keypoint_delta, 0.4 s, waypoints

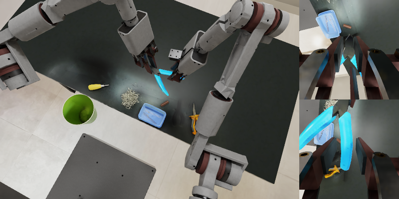R 79 568 256, -25 97 8, 30 0 95, 31. L 5 573 280, 27 94 -22, 63 1 78, 17. Camera 831, 0 96 27, 100 0 0

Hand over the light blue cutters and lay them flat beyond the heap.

R503495496499500496502500505 L500500500489500487511500513
